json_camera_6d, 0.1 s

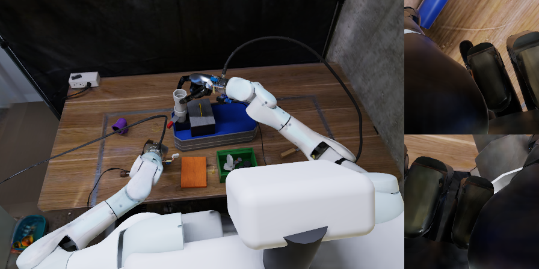R -79 -146 1075, -83 43 34, 18 80 -58, 47, tips 32 -130 246, 33 -191 247, 32 -137 143, 51 -142 133, 63 -144 118. L -176 123 1127, -25 58 78, -14 -82 56, 46, tips -45 138 236, -45 194 236, -17 148 143, 1 155 132, 19 160 122. Camera 1039, 0 -59 -81
{"right": {"position": [-0.079, -0.146, 1.075], "rotation": [0.523, 0.419, 0.742, 0.179, 0.797, -0.576], "gripper": 0.047, "thumb": [0.032, -0.130, 0.246], "index": [0.033, -0.191, 0.247], "middle": [0.032, -0.137, 0.143], "ring": [0.051, -0.142, 0.133], "little": [0.063, -0.144, 0.118]}, "left": {"position": [-0.176, 0.123, 1.127], "rotation": [-0.959, -0.030, -0.281, -0.139, -0.817, 0.560], "gripper": 0.046, "thumb": [-0.045, 0.138, 0.236], "index": [-0.045, 0.194, 0.236], "middle": [-0.017, 0.148, 0.143], "ring": [0.001, 0.155, 0.132], "little": [0.019, 0.160, 0.122]}}

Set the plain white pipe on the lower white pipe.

{"right": {"position": [-0.084, -0.150, 1.074], "rotation": [0.536, 0.415, 0.735, 0.179, 0.795, -0.579], "gripper": 0.000, "thumb": [0.032, -0.129, 0.246], "index": [0.034, -0.191, 0.247], "middle": [0.032, -0.137, 0.143], "ring": [0.051, -0.142, 0.133], "little": [0.063, -0.144, 0.118]}, "left": {"position": [-0.176, 0.122, 1.127], "rotation": [-0.959, -0.029, -0.281, -0.138, -0.818, 0.558], "gripper": 0.049, "thumb": [-0.045, 0.139, 0.236], "index": [-0.045, 0.193, 0.236], "middle": [-0.017, 0.148, 0.143], "ring": [0.001, 0.155, 0.132], "little": [0.019, 0.160, 0.122]}}
